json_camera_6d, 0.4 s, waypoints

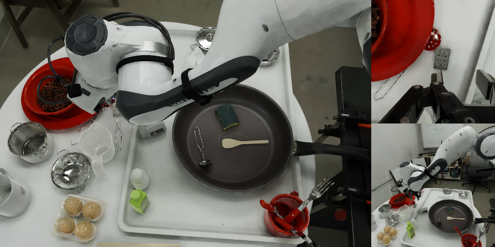R -177 -65 810, -6 22 97, 98 -18 10, 49. Camera 785, -1 -45 -89
{"arm": {"position": [-0.177, -0.065, 0.810], "rotation": [-0.198, -0.959, 0.201, 0.978, -0.180, 0.105], "gripper": 0.049}}

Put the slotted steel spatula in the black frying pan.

{"arm": {"position": [-0.198, -0.053, 0.837], "rotation": [-0.200, -0.959, 0.203, 0.977, -0.179, 0.119], "gripper": 0.049}}
